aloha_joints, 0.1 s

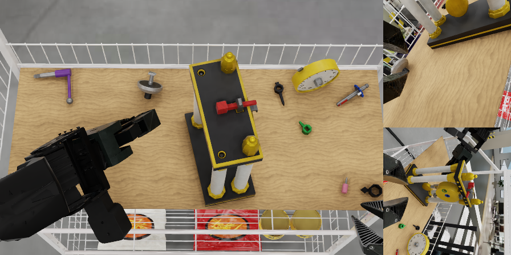R joints -16 -89 59 -118 -61 -17 10, 425 -210 186, 61 72 -35, 77 -64 1, 20. L joints -61 44 -88 -85 -54 -8 -24, 612 115 71, 61 -40 -69, -7 84 -54, 29. Camera 238 30 1025, 35 0 -94, 1 -100 0
[-1.071, 0.773, -1.536, -1.477, -0.937, -0.136, -0.427, 0.31, -0.286, -1.549, 1.032, -2.066, -1.057, -0.289, 0.180, 0.22]

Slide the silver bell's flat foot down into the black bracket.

[-1.084, 0.770, -1.582, -1.525, -1.083, -0.088, -0.470, 0.31, -0.286, -1.549, 1.032, -2.066, -1.057, -0.289, 0.180, 0.21]
